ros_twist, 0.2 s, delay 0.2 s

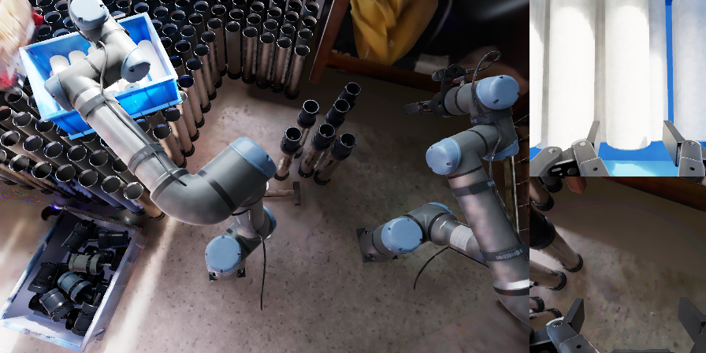R 373 -366 129, 44 -1 -90, 2 -100 2, 87. L 574 566 116, 24 9 -97, 35 -94 0, 61. Camera -109 251 931, 34 -10 -93, -11 -99 7

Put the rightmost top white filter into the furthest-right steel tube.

right_twist: {linear: {x: 0.000, y: 0.000, z: 0.000}, angular: {x: 0.00, y: 0.00, z: 0.00}}
right_gripper: {position: 0.087}
left_twist: {linear: {x: -0.002, y: 0.001, z: -0.031}, angular: {x: 0.00, y: 0.00, z: 0.00}}
left_gripper: {position: 0.061}
